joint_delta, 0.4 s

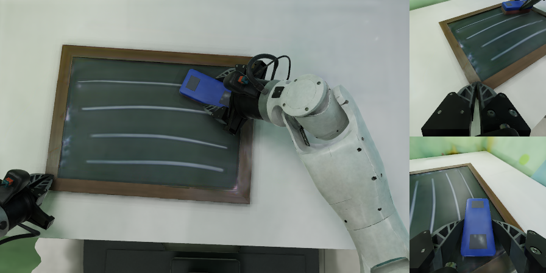R joints -76 -66 63 -96 -8 38 53, 424 -11 31, 28 65 -70, 92 -39 0, 56. L joints 131 -75 -124 -124 16 32 -65, 242 310 24, 49 -31 -81, -54 -84 -1, 0. Camera 155 2 960, 19 1 -98, 4 -100 0

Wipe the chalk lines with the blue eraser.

R518474481515489515491460 L501501501503501504498500
